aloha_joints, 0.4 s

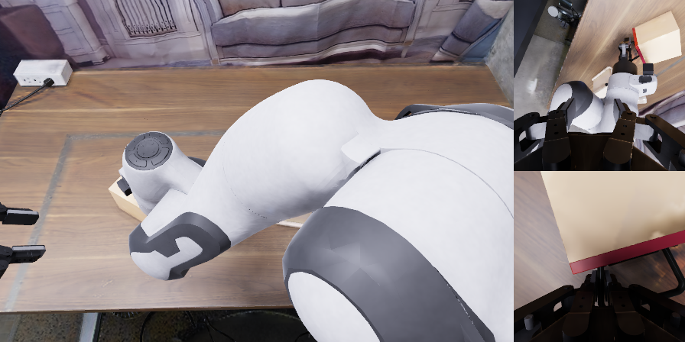R joints 30 33 12 -116 -18 158 -31, 466 188 45, 13 11 -99, 67 -74 1, 8. L joints 31 -45 9 -157 -38 99 -113, 301 296 354, 30 -64 -71, 91 42 0, 45. Camera 88 8 792, 57 -2 -82, -3 -100 0
[0.534, -0.794, 0.163, -2.746, -0.659, 1.728, -1.966, 0.53, 0.529, 0.580, 0.208, -2.023, -0.310, 2.755, -0.543, 0.09]

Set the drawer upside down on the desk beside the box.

[0.535, -0.794, 0.163, -2.745, -0.659, 1.727, -1.966, 0.53, 0.518, 0.578, 0.217, -2.027, -0.302, 2.751, -0.553, 0.32]
